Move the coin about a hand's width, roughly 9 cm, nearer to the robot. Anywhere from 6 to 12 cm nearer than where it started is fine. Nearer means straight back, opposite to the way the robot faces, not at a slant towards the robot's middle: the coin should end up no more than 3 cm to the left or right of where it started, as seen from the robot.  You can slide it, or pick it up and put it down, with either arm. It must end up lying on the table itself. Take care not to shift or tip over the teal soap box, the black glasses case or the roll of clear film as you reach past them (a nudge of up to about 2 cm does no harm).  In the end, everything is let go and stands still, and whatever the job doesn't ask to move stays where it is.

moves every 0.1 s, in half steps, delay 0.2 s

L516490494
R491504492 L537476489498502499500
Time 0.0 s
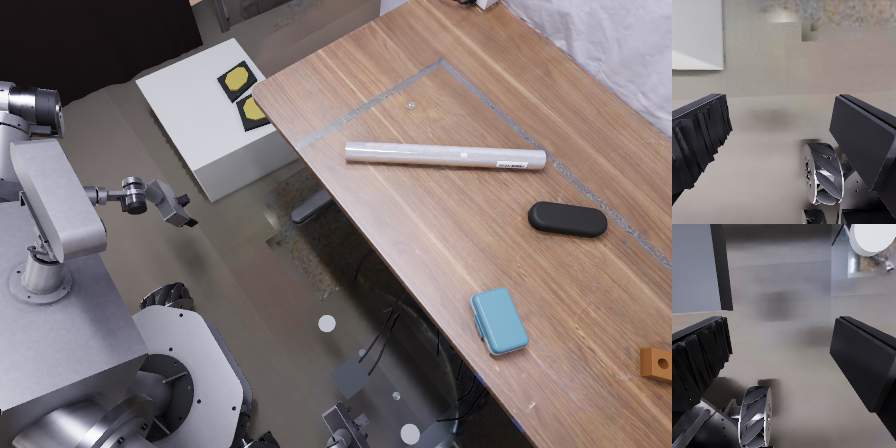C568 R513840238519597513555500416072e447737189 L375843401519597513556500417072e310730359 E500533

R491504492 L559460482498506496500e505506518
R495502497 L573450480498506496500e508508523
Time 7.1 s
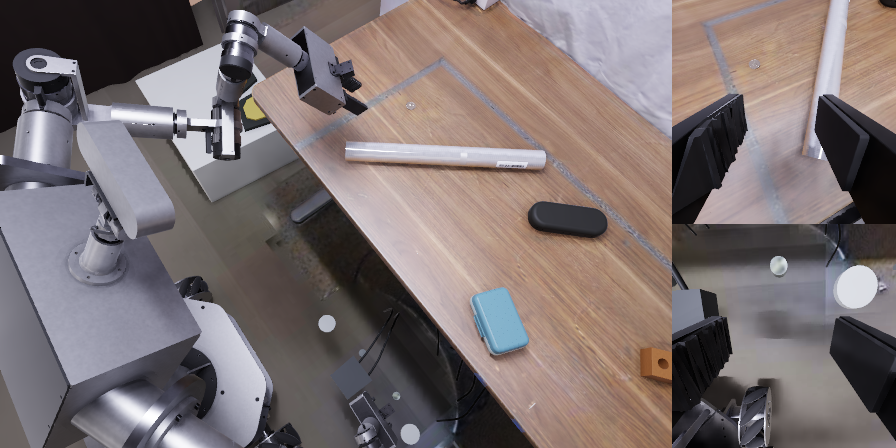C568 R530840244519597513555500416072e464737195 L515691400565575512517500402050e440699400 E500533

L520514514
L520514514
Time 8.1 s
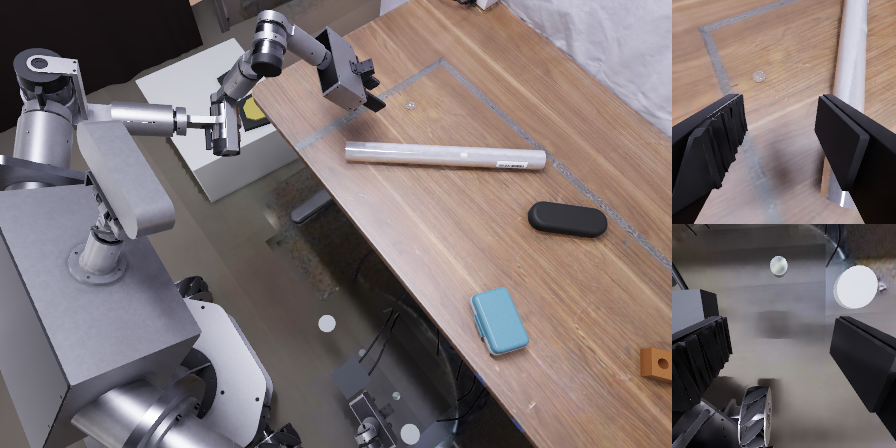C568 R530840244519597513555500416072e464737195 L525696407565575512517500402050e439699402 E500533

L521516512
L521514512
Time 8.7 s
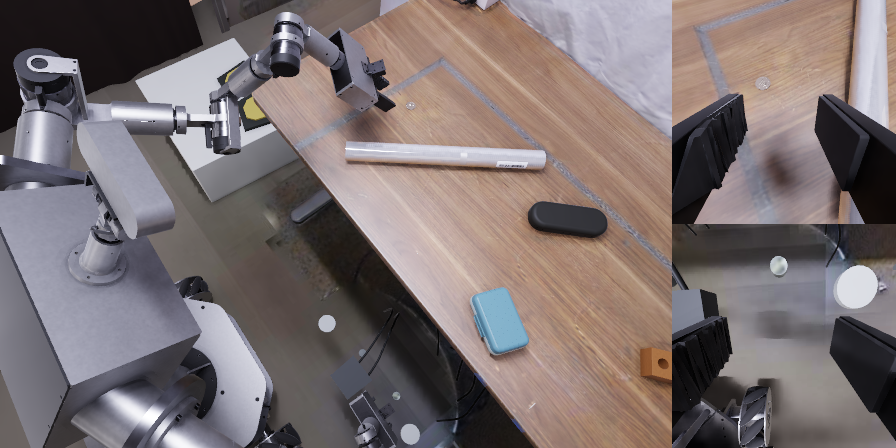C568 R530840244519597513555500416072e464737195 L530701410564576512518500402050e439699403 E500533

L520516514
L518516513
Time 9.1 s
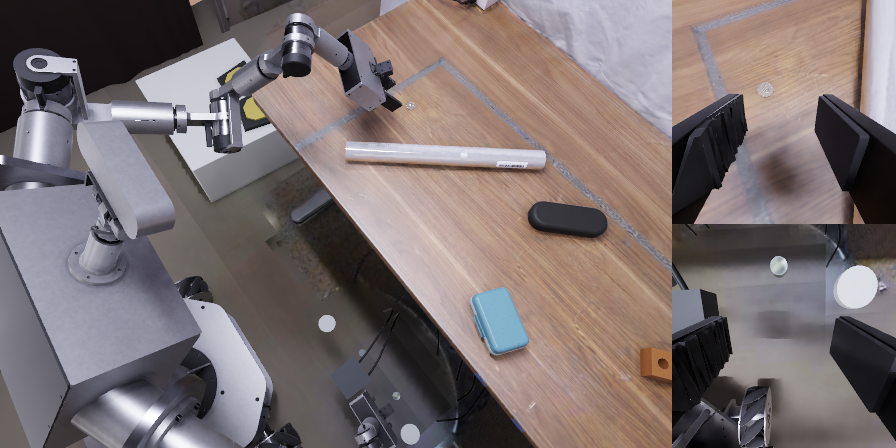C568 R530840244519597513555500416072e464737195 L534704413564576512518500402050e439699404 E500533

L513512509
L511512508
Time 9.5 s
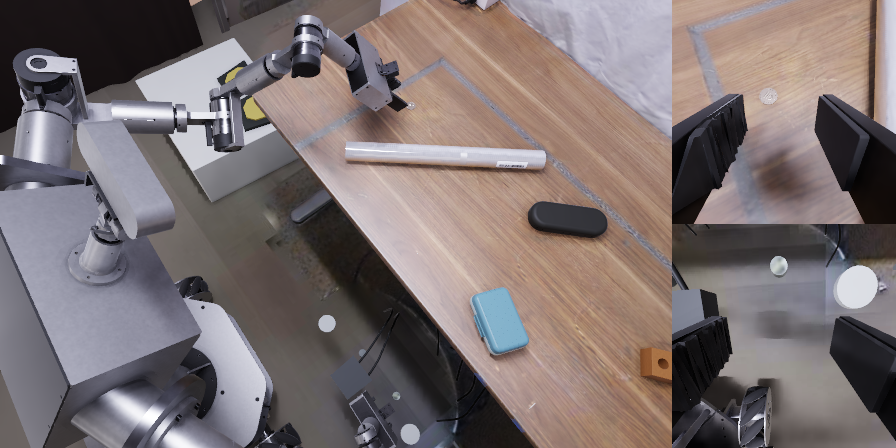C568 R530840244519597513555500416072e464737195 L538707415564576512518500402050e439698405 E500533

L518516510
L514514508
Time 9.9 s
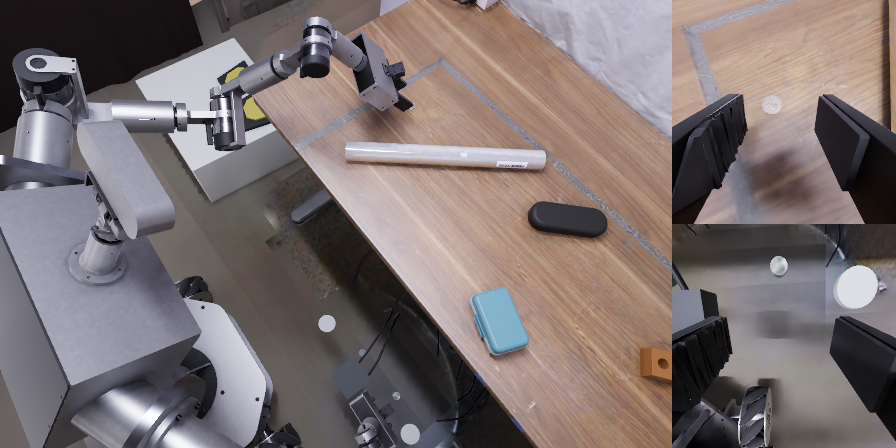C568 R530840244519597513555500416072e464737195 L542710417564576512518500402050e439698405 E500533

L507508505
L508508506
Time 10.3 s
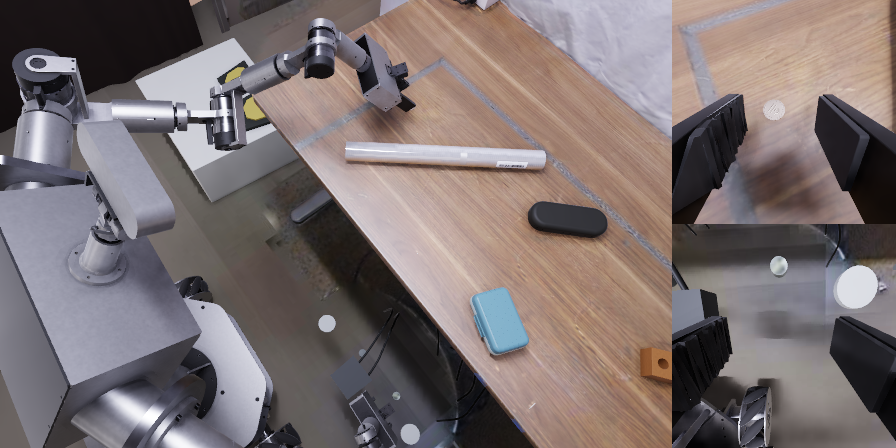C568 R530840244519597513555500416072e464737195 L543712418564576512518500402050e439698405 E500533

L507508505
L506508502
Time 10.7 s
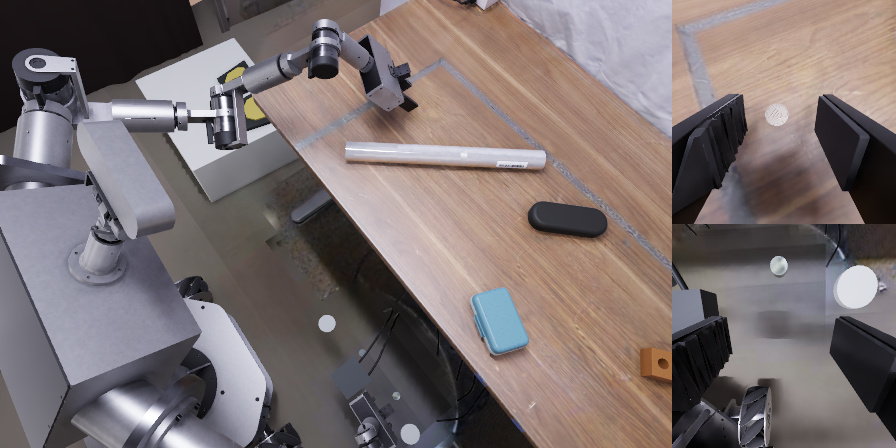C568 R530840244519597513555500416072e464737195 L545713419564576512518500402050e439697405 E500533

L505504503
L503504502
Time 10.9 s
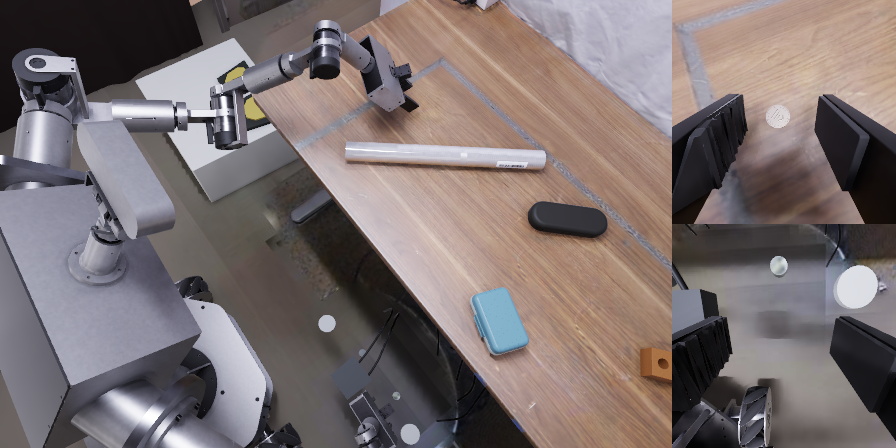C568 R530840244519597513555500416072e464737195 L545714419564576512518500402050e439697405 E500533

L503504502
L503504502
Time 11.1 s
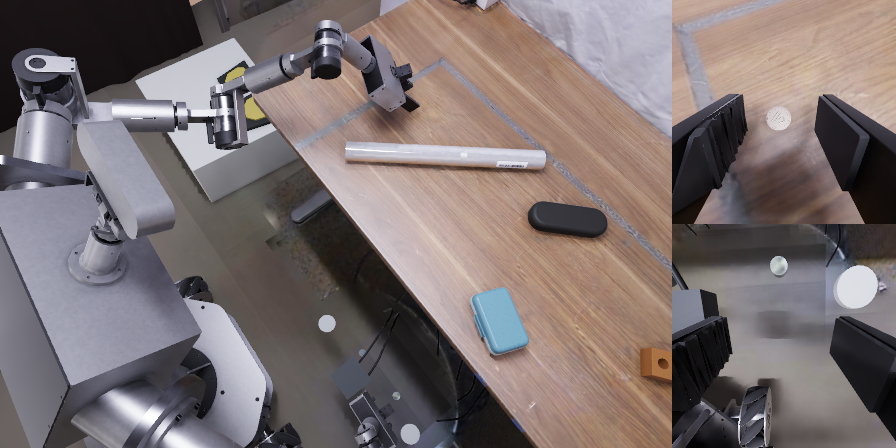C568 R530840244519597513555500416072e464737195 L546714420564576512518500402050e439697405 E500533

L502504501
L503504502
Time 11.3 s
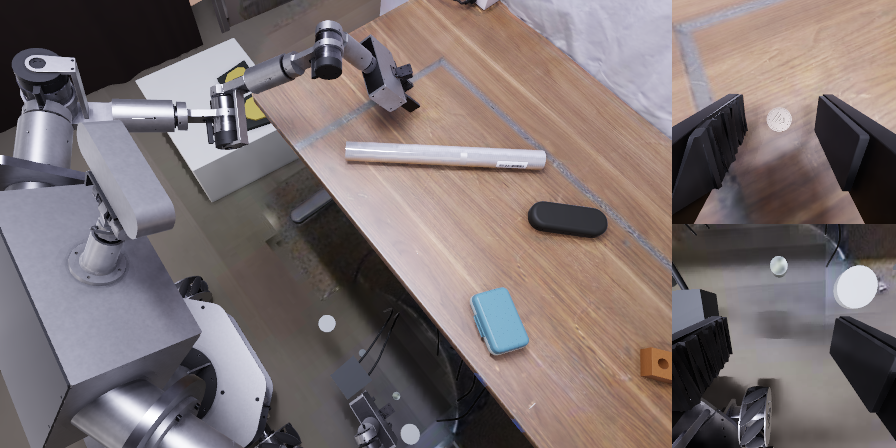C568 R530840244519597513555500416072e464737195 L546715420564576512518500402050e440697405 E500533

L504504501
L503504500
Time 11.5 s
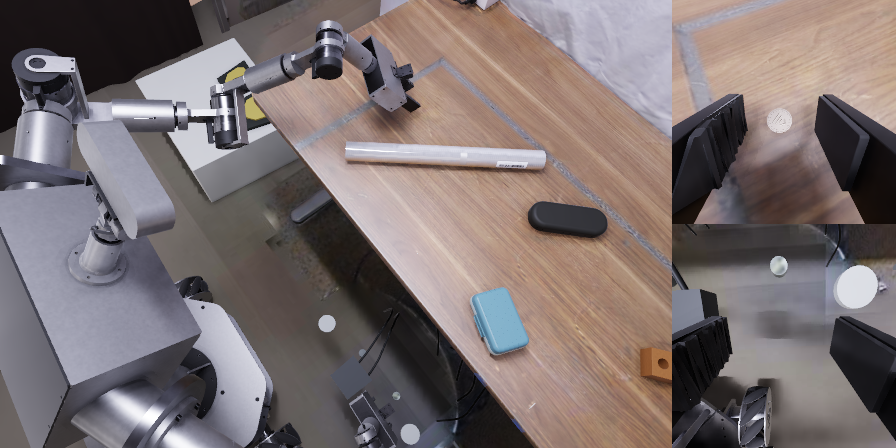C568 R530840244519597513555500416072e464737195 L547715420564576512518500402050e440697405 E500533

L502504501
L503504502
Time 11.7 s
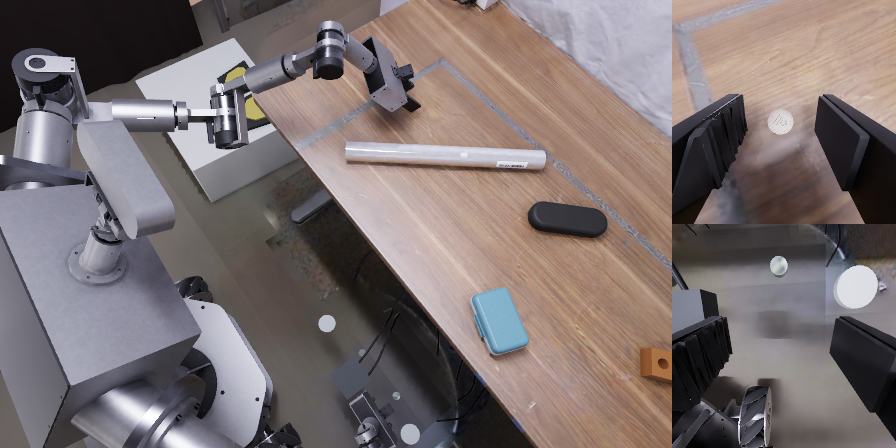C568 R530840244519597513555500416072e464737195 L547715420564576512518500402050e440697405 E500533

L503504502
L503504502
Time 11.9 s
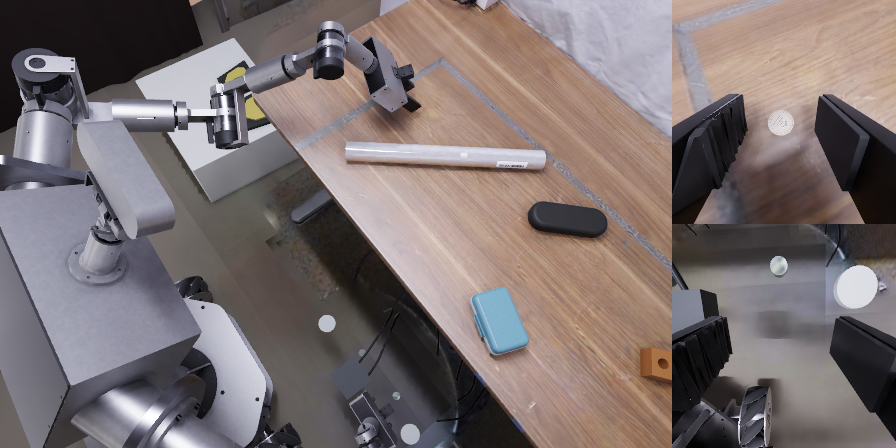C568 R530840244519597513555500416072e464737195 L547716421564576512518500402050e440697405 E500533

L502504501
L502504501
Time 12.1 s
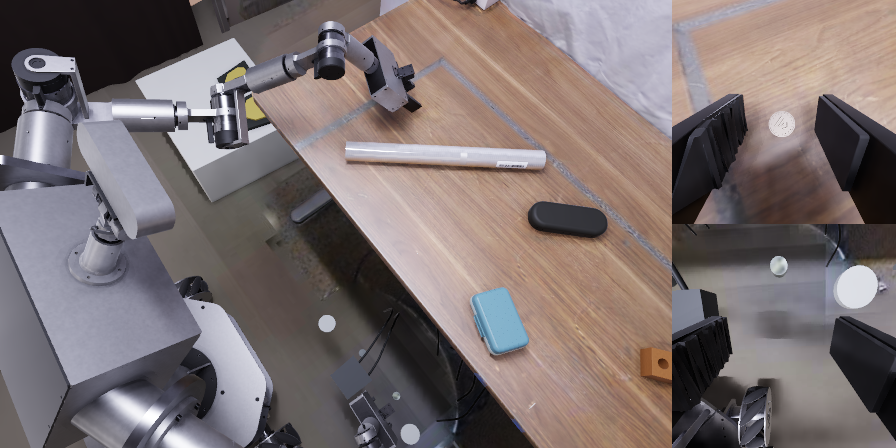C568 R530840244519597513555500416072e464737195 L548716421564576512518500402050e440696405 E500533

L502504501
hold
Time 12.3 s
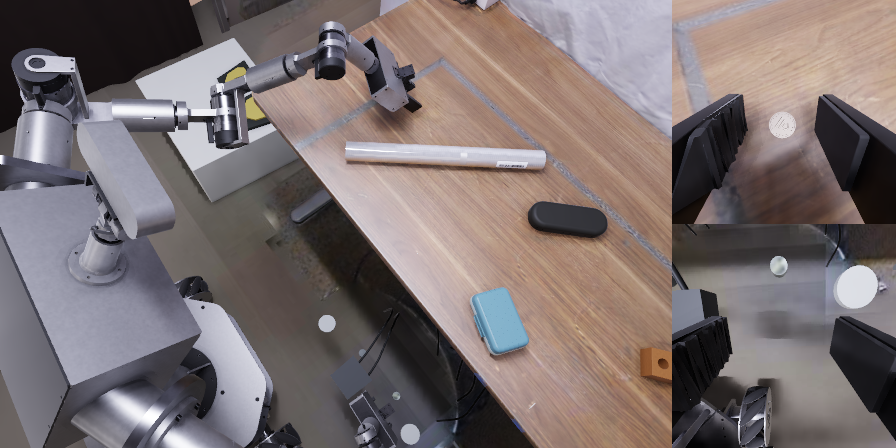C568 R530840244519597513555500416072e464737195 L548716421564576512518500402050e440696405 E500533

hold
hold
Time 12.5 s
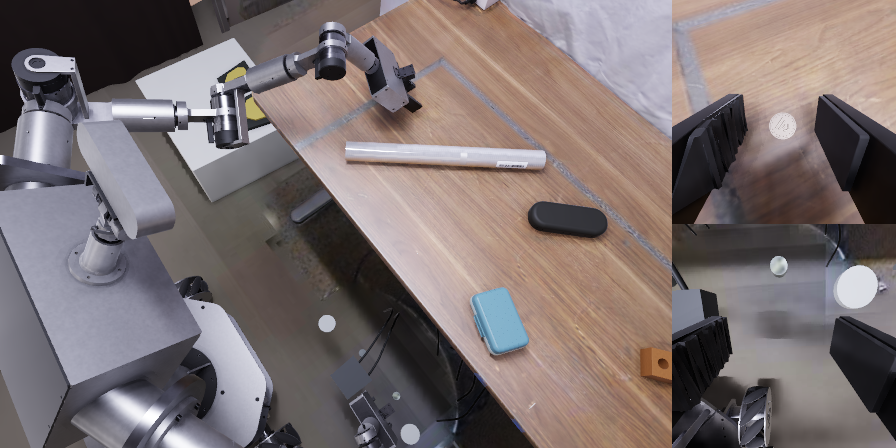C568 R530840244519597513555500416072e464737195 L548716421564576512518500402050e440696405 E500533

hold
L502502501499500502460
L502506501499500502460
L503504500500500500483
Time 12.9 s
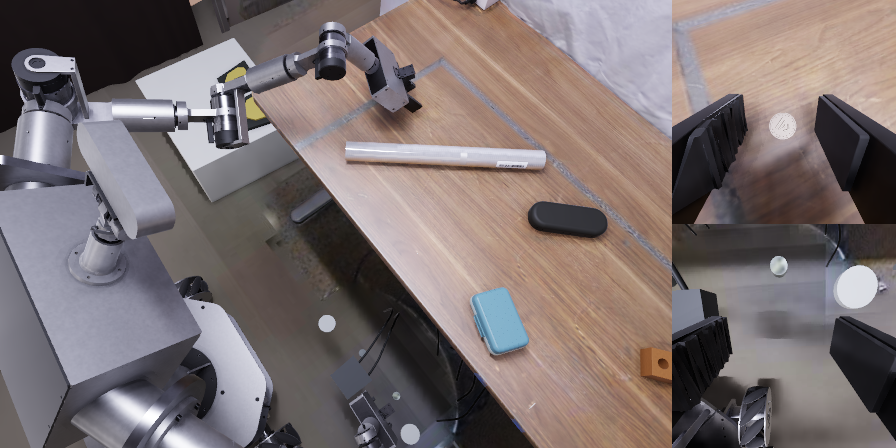C568 R530840244519597513555500416072e464737195 L548717421563577512518500402019e440696405 E500533

L503506500500500500495
L504506501
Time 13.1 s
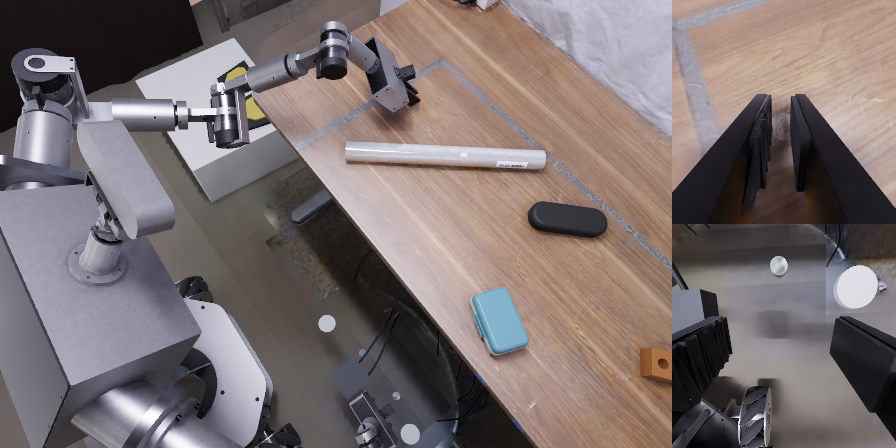C568 R530840244519597513555500416072e464737195 L548717421563576512518500402009e440696405 E500533

L502506501
L502506501
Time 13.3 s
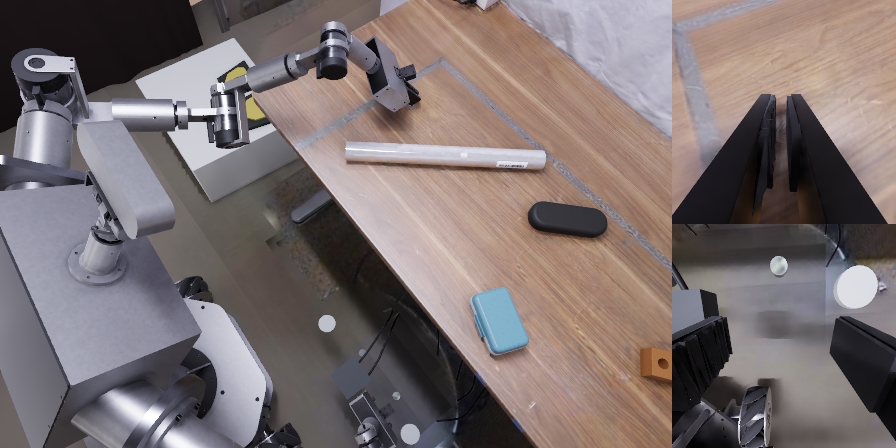C568 R530840244519597513555500416072e464737195 L549717421564576511518499402007e440696405 E500533

L503506500
L503506500
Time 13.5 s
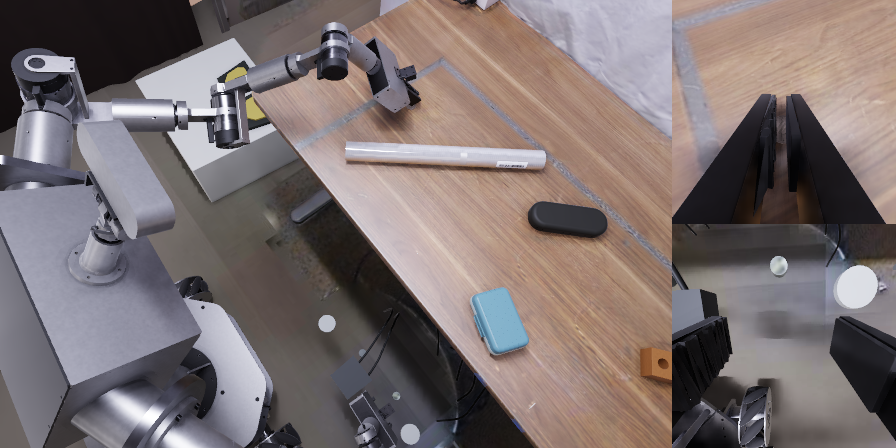C568 R530840244519597513555500416072e464737195 L549717421564576511518499402007e440696405 E500533

L503506500
L502506501
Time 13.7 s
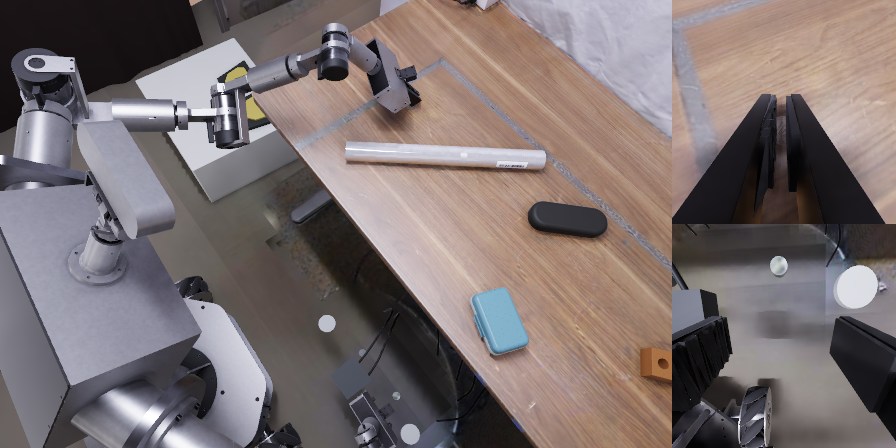C568 R530840244519597513555500416072e464737195 L549718421564576511518499402007e440696405 E500533

L503506500
L503506500
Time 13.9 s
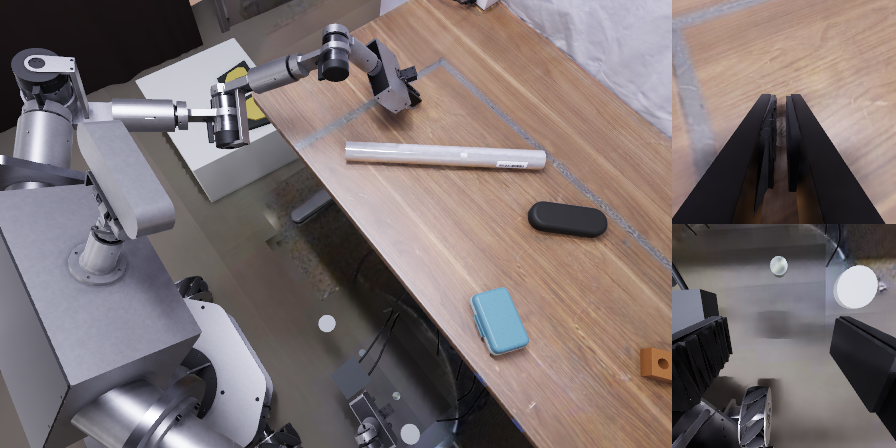C568 R530840244519597513555500416072e464737195 L549718421564576511518499402007e440696405 E500533

hold
L500504500
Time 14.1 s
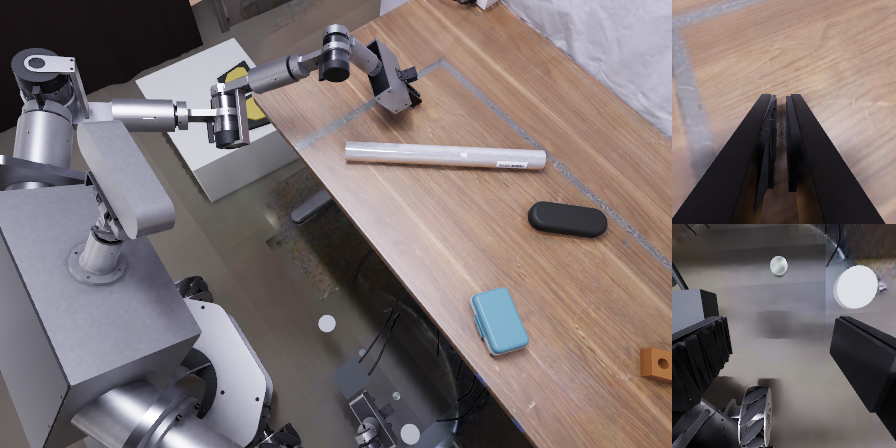C568 R530840244519597513555500416072e464737195 L550719421564576511518499402007e440696405 E500533

L500506500
L500508500
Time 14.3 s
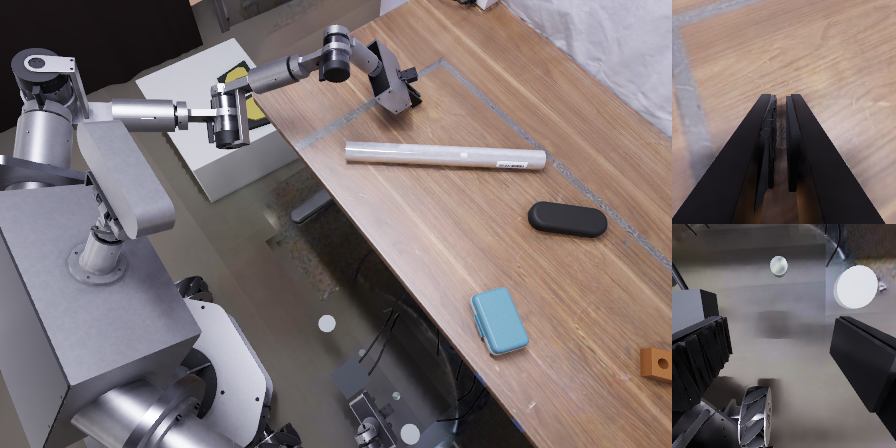C568 R530840244519597513555500416072e464737195 L550719421564576511518499402007e440696405 E500533

L500508500
L500506500
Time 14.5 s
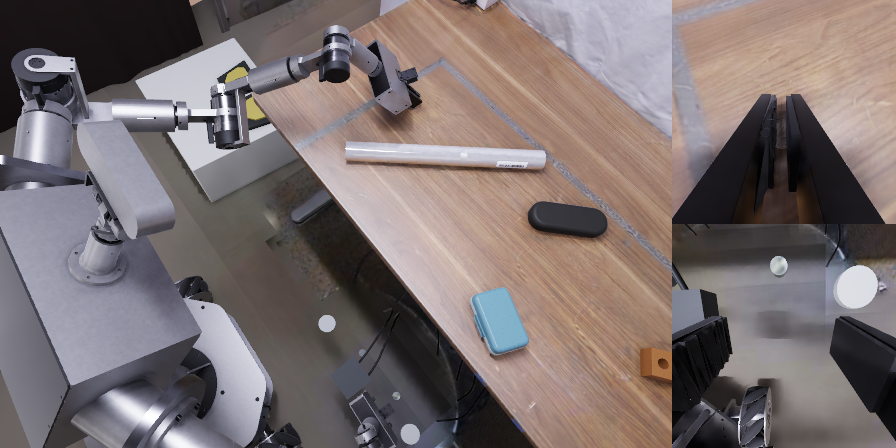C568 R530840244519597513555500416072e464737195 L550720421564576511518499402007e440696405 E500533

L500506500
L500506500
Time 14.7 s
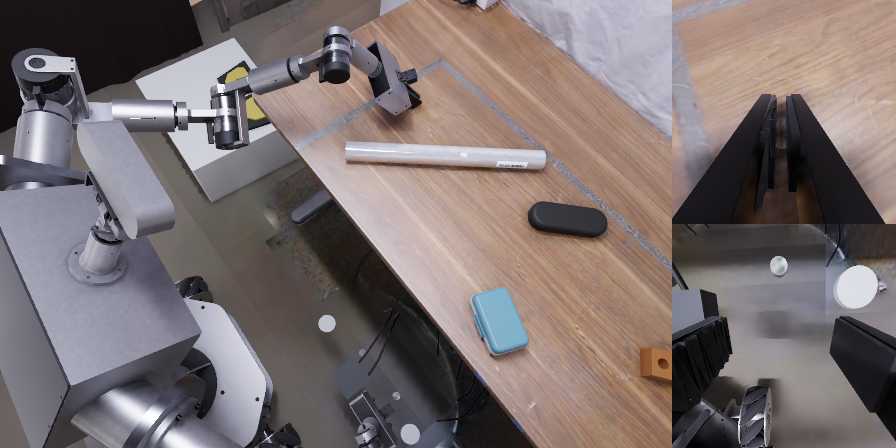C568 R530840244519597513555500416072e464737195 L550720421564576511518499402007e440697405 E500533

L500508500
L500508500
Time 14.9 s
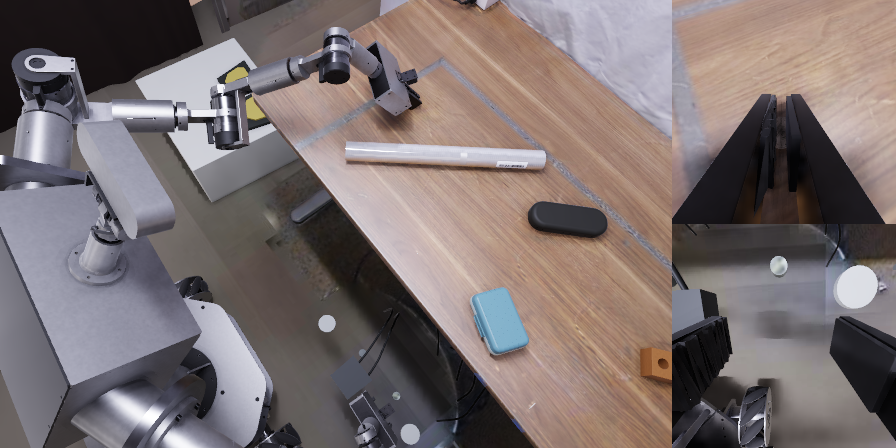C568 R530840244519597513555500416072e464737195 L550720421564576511518499402007e440697405 E500533

L499508502
L500500500
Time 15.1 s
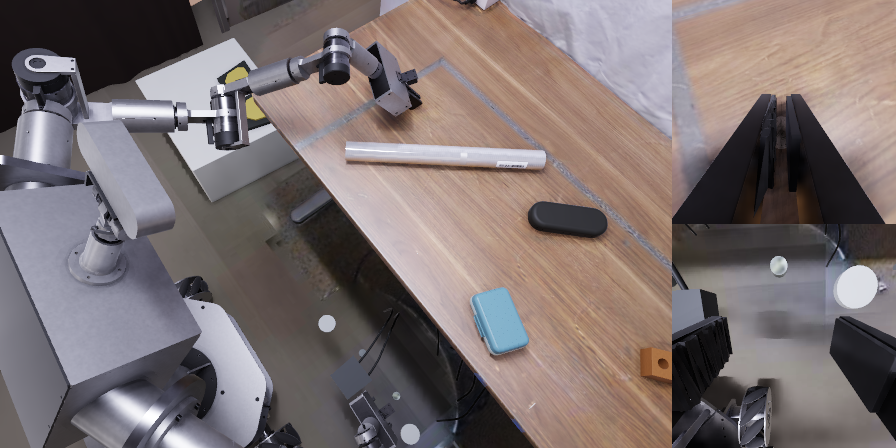C568 R530840244519597513555500416072e464737195 L550720421564576511518499402007e440697405 E500533

L500500500
hold
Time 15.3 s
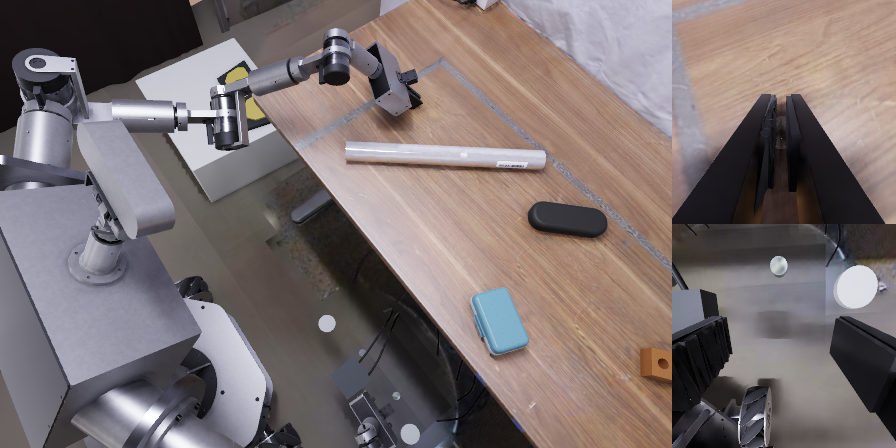C568 R530840244519597513555500416072e464737195 L550720421564576512518500402007e440697405 E500533

hold
L493504495
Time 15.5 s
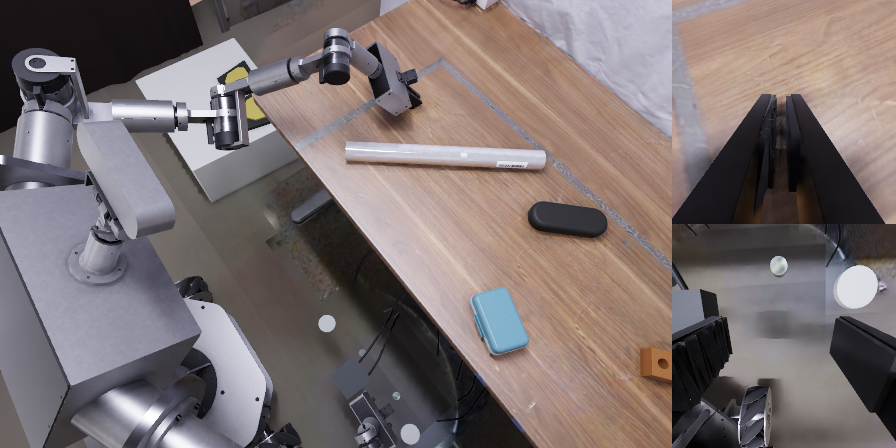C568 R530840244519597513555500416072e464737195 L550720421564576512518500402007e439697405 E500533

L487506491
L480504486
L476504486
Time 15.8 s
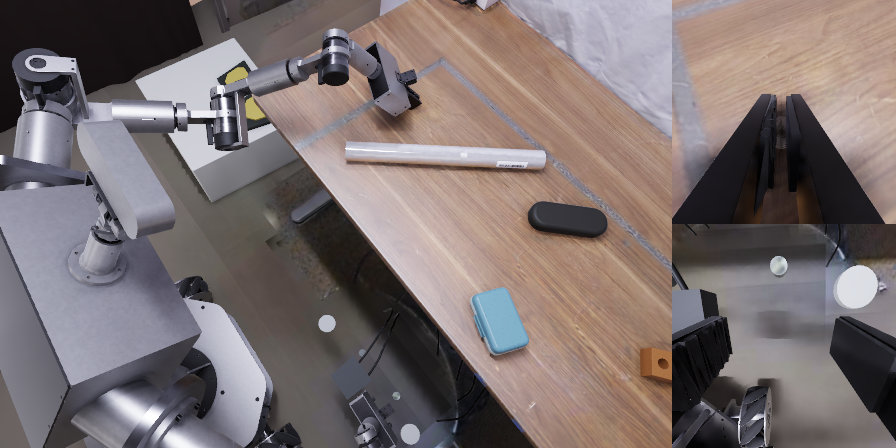C568 R530840244519597513555500416072e464737195 L548720420564576512518500402007e439699404 E500533

L477504484
L484504489
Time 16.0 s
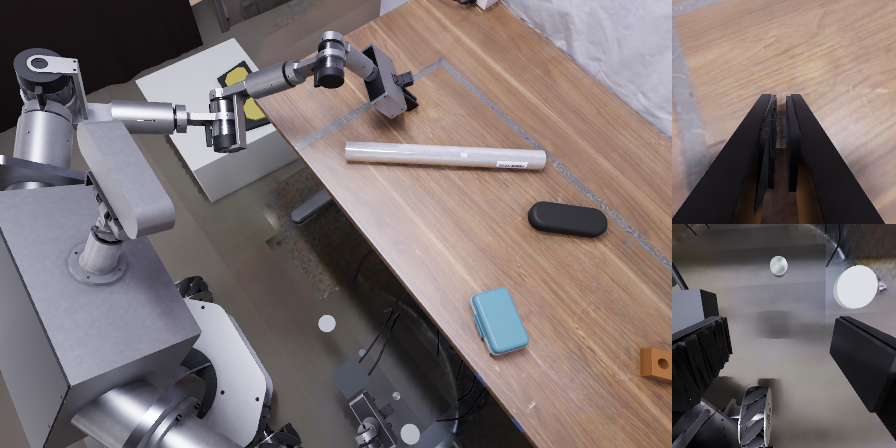C568 R530840244519597513555500416072e464737195 L546720419564576512518500402007e438701404 E500533

L484504489
L479502485
